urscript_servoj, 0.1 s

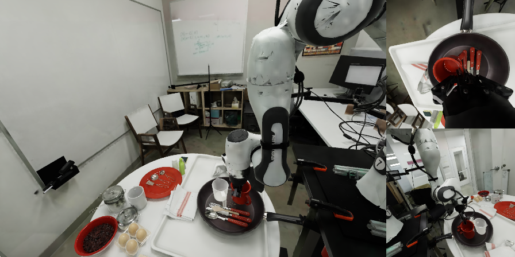R joints 12 49 -13 -136 -9 182 20, 424 -49 112, -5 -17 -98, 15 97 -18, 8. Camera 400 492 712, 33 -83 -44, -94 -33 -8
servoj([0.2150, 0.8558, -0.2352, -2.3685, -0.1581, 3.1682, 0.3575])
rq_move(231)

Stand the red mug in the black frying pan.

servoj([0.1984, 0.9109, -0.2276, -2.3396, -0.1456, 3.2171, 0.3729])
rq_move(255)
